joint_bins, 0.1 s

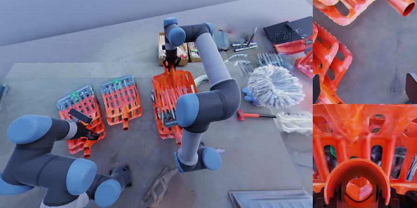R joints -187 -54 57 -68 -94 -3, 638 -269 238, -43 -2 -90, -4 -100 5, 26. L joints -205 -117 115 -89 -90 18, 330 300 326, 2 0 -100, -68 -73 -2, 85. Camera 209 -26 897, 29 -8 -95, -27 -96 0

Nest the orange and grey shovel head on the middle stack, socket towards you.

128 128 128 128 128 128 0 128 128 128 128 128 128 255
